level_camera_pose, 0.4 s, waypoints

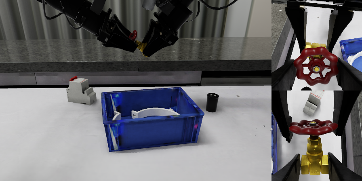R 27 91 500, -60 77 20, -6 -29 96, 32. L -16 72 491, 81 54 22, 11 22 -97, 51. Camera 252, 0 38 92, 100 1 0
R507523375440577520494471596032 L496518373581554522511522403051

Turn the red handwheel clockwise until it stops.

R507523374440578519493472596000 L496518372582554521510523403068
